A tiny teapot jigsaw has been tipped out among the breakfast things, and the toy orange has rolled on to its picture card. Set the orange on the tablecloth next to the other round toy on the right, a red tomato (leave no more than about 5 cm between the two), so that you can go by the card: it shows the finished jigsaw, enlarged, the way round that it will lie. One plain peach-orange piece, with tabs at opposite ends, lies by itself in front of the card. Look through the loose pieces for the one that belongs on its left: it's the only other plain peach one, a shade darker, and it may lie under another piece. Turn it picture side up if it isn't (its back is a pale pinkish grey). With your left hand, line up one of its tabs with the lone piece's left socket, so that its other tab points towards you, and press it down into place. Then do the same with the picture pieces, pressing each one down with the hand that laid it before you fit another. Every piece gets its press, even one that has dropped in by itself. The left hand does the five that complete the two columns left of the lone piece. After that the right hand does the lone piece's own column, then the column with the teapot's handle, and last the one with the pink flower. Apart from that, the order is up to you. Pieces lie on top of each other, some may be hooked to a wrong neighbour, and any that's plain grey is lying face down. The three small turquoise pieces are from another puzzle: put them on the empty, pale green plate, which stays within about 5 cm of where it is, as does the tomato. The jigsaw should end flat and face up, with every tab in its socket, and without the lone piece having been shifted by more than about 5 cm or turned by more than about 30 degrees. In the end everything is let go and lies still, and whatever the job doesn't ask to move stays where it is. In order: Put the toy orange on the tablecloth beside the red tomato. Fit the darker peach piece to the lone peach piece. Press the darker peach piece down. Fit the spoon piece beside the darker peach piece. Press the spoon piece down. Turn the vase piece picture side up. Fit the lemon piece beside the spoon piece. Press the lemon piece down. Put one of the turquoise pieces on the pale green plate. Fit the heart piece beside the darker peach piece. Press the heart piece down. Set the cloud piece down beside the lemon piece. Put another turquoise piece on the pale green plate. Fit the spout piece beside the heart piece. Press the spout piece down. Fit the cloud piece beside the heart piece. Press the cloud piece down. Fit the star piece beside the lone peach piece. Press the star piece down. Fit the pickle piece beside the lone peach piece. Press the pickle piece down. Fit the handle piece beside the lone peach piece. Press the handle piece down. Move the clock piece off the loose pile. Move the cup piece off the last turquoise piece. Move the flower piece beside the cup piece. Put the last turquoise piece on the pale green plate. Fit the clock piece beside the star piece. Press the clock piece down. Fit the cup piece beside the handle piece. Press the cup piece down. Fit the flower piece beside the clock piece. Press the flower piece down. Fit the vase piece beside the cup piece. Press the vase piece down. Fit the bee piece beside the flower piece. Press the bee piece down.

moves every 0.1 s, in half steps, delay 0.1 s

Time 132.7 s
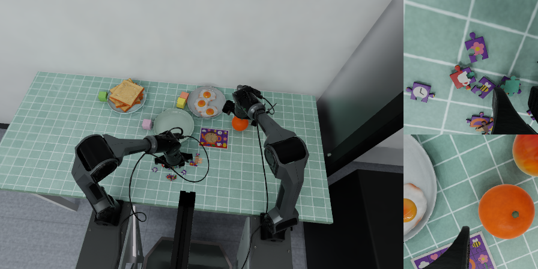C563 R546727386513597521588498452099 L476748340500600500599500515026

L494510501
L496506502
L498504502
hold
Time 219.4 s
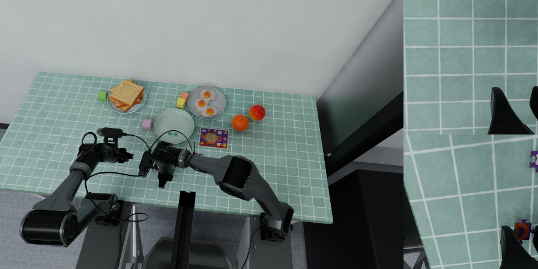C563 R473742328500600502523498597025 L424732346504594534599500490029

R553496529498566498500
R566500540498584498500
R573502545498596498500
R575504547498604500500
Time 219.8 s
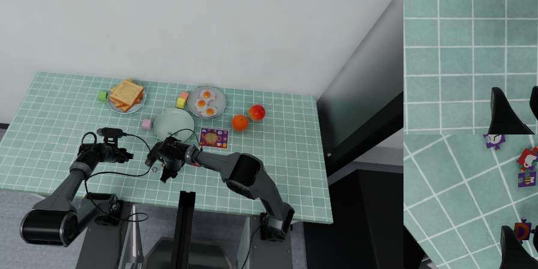C563 R479740331502600501551498586025 L424732346504594534599500490029

R575506549500606502500
R573510549500606502500
R573510549500606502500
R567512546500596502500
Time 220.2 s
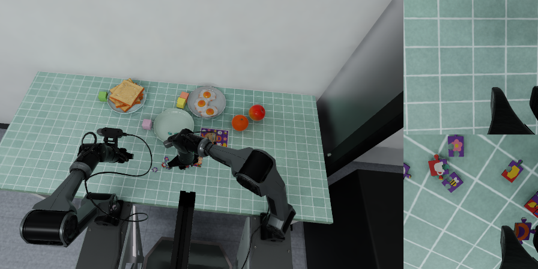C563 R492739338503600499593498538025 L424732346504594534599500490029

R562514540500588502500
R552516533502570502500
R543518526502558502500
R532522517502536500500
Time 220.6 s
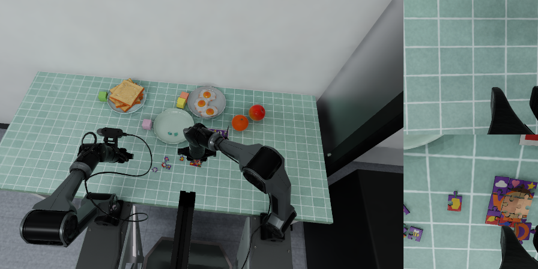C563 R501741344502600498600498492025 L424732346504594534599500490029

R523524510502518500500
R519524506502506500500
R517524504
R515518505
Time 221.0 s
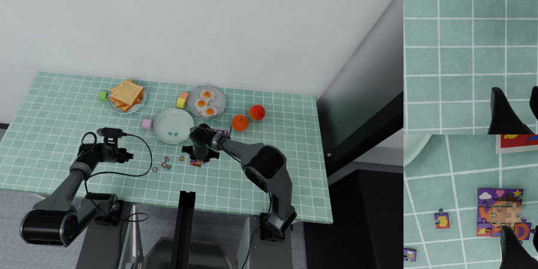C563 R504743345501600498598498481025 L424732346504594534599500490029

R511512505
R509508505
R509508505
R509508505
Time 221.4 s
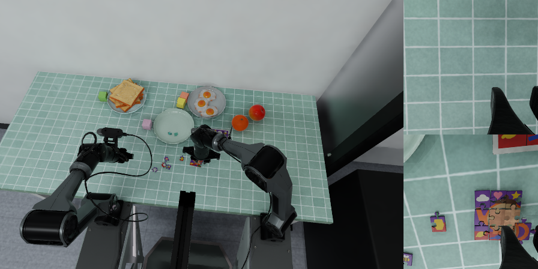C563 R504744345501600498598499480025 L424732346504594534599500490029

R509506505
R507506505
R504504504
hold
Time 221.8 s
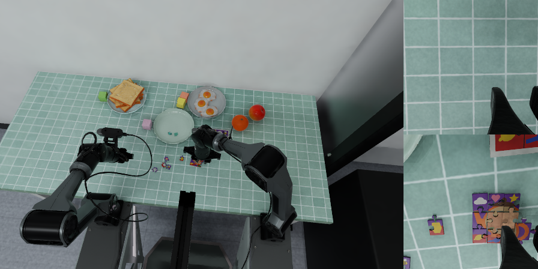C563 R505745345501600499598499480025 L424732346504594534599500490029

hold
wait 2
R504506500
R508510499
R506510499
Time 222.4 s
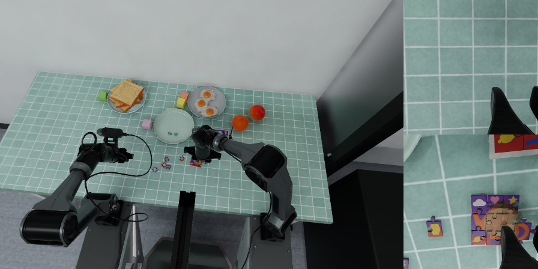C563 R505745345501600499598499480025 L424732346504594534599500490029

R506510499
R506512499
R508512499
R508512499
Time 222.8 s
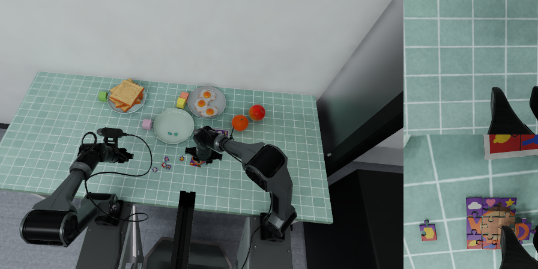C563 R506747345501600499598499480025 L424732346504594534599500490029

R504508500
R502506500
hold
hold
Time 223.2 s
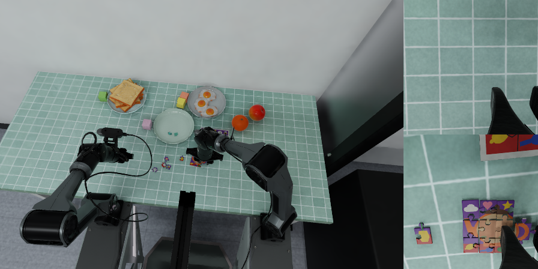C563 R507748345501600499598499480025 L424732346504594534599500490029

R500502500498500500505
R500502500498500500505
hold
hold
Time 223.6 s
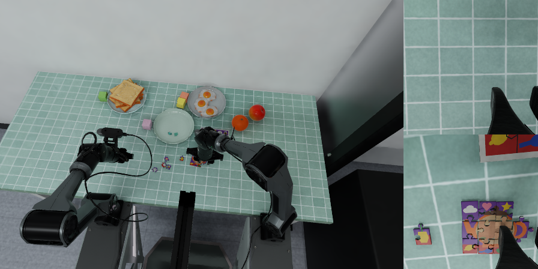C563 R508748345501600500598499481029 L424732346504594534599500490029

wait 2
R498496498
R498492498
R500488500
R500484500
R500484500
R498486500
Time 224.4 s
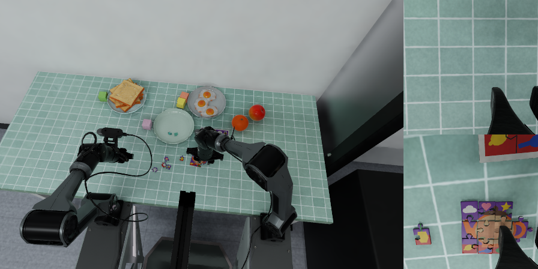C563 R508748345501600499598498481029 L424732346504594534599500490029

R498486500
R498486500
R498488500
R498488500
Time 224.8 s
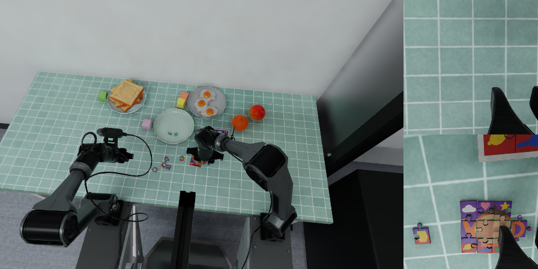C563 R508747345502600499598498481029 L424732346504594534599500490029

R498490500
R498494502
hold
hold
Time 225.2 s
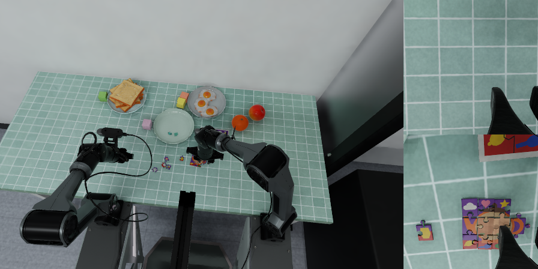C563 R508746345501600499598499481029 L424732346504594534599500490029

hold
hold
R500504498500500500471
R498508498500500500471
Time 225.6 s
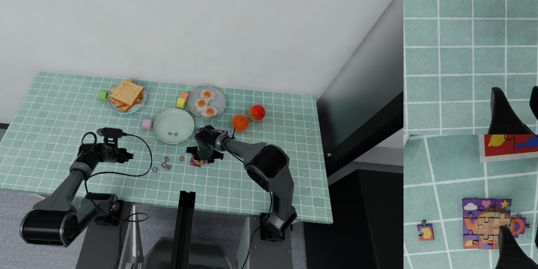C563 R508746345501600499598499481029 L424732346504594534599500490029

R498512498500500500484
R498516498
R500518496
R500522496
R501528494
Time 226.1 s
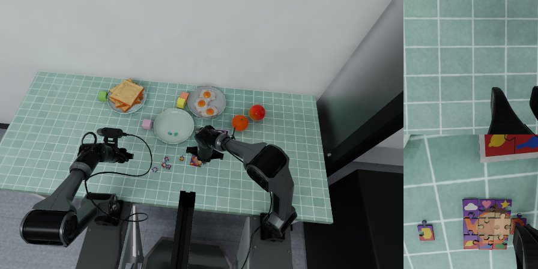C563 R507746346501600500598499481000 L424732346504594534599500490029

R503532494
R503534494
R503528494
R501522494
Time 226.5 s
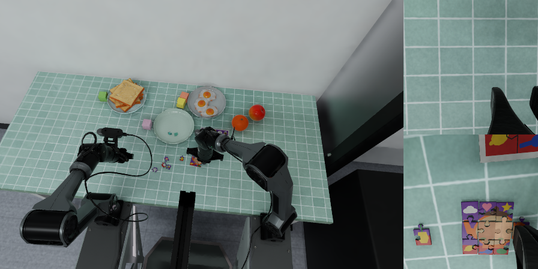C563 R508748345500600500598499481000 L424732346504594534599500490029

R501520494
R501520494
R501520494
R501520494
R501518494
R502518496
R502518496
R502518496
R501516494
R502516496
R502518496
R501518494
R501516494
R502516496
R502508498
R500498500
R500486498
R502476498
R511458491
R521442484
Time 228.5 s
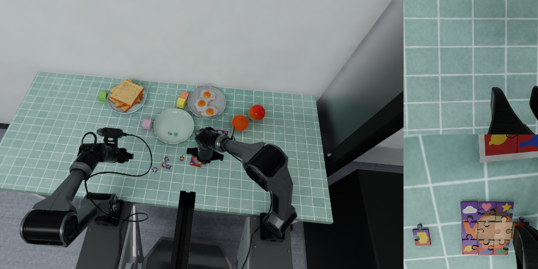C563 R508748345501600499598499481000 L424732346504594534599500490029

R517450488
R513470491
R509488493
R508492495
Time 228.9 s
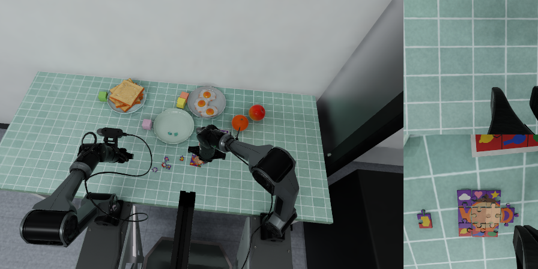C563 R509742344500600500598500481000 L424732346504594534599500490029

R508492495
R506494497
R504496498
hold
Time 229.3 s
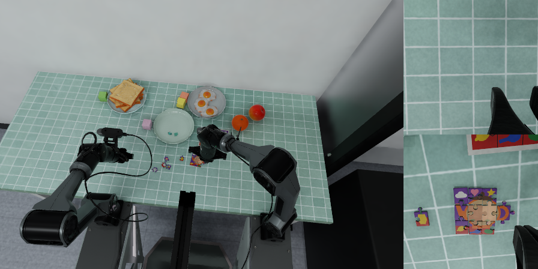C563 R510741344501600500598499481000 L424732346504594534599500490029

hold
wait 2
R524494498502496500530
R550490493504492502530
R572490493506488501521
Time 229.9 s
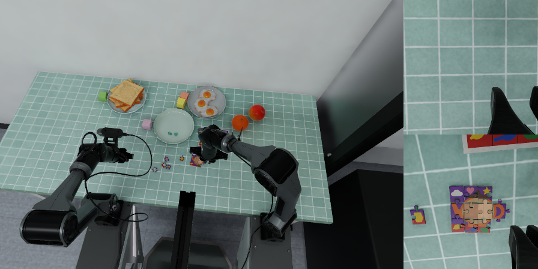C563 R512740343501600499598499481017 L424732346504594534599500490029

R580492494506488501500
R560494500506488503500
R562496500508490503500
R568498501510490503500
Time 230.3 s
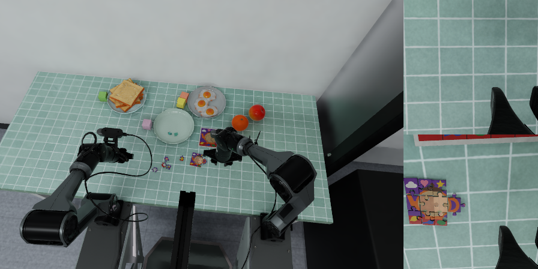C563 R524739340501600499599499486029 L424732346504594534599500490029

R578500498510492503500
R559500502510492501500
R560500502510494501500
R569500503512496501500
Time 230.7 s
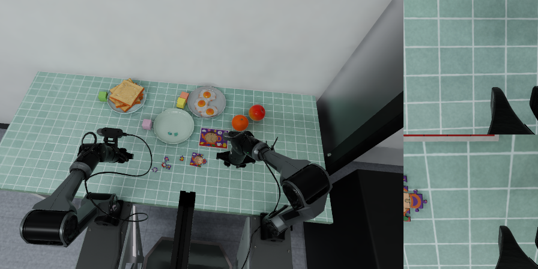C563 R537738338499600502599501489029 L424732346504594534599500490029

R580502500512496501500
R557502504510496499500
R557504504512498499500
R565504504512502499500
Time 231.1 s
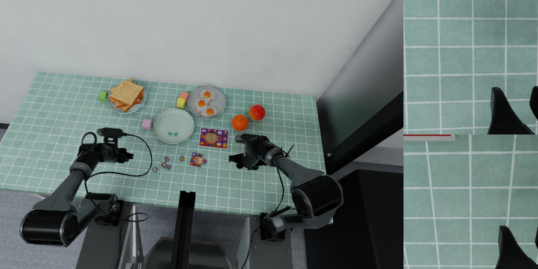C563 R548739336499600505599502490029 L424732346504594534599500490029

R580506500514504497500
R563504504512502497500
R559504504510502497500
R557504504510502497500
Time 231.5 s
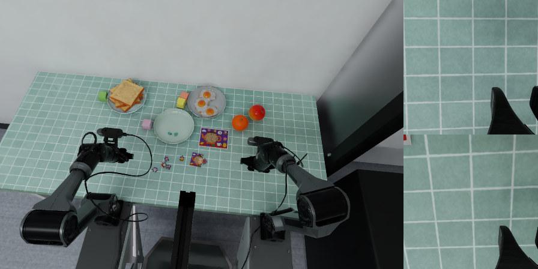C563 R558739335500600509599501487029 L424732346504594534599500490029

R557506504510504495500
R545506506508504495500
R537506506506502495500
R531506507506502497500
